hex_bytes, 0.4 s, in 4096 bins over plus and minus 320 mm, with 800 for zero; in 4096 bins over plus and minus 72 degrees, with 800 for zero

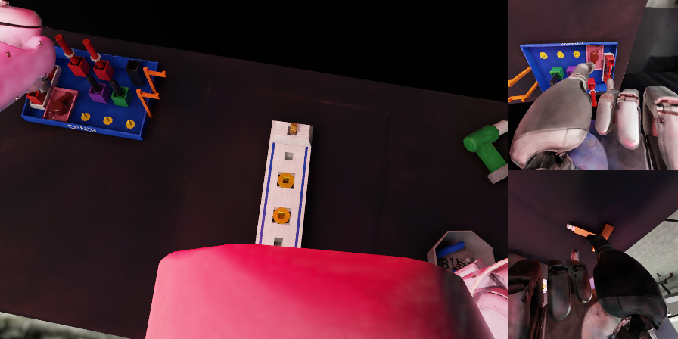R 220 738 28, 12 97 21, 95 -5 -30, 32, tips -52 -68 199, -48 -108 199, -28 -75 101, -8 -76 93, 11 -84 84. L -402 663 414, -29 94 -18, -60 -3 80, 39, tips -51 71 197, -48 119 196, -28 79 96, -7 80 91, 13 87 82. Camera 790, 0 94 34, 100 0 0

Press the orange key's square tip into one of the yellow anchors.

7D28607D57D582F77DA2D800800800800800800800800800800800800800800800800800800800800800944800800800800800800800800800800800800800800800
